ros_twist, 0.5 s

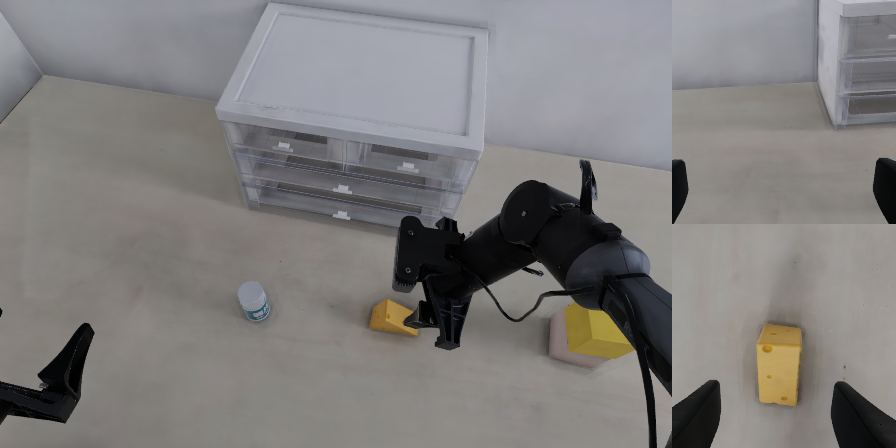R 335 -100 102, -5 39 -92, 100 7 -3, 59. L 181 299 192, 97 2 -22, 0 -100 -7, 98. Camera 104 -43 634, 51 11 -85, 21 -98 0

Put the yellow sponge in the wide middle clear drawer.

right_twist: {linear: {x: -0.005, y: 0.033, z: -0.118}, angular: {x: 0.00, y: 0.01, z: -0.01}}
right_gripper: {position: 0.058}
left_twist: {linear: {x: 0.000, y: 0.000, z: 0.000}, angular: {x: 0.00, y: 0.00, z: 0.00}}
left_gripper: {position: 0.098}
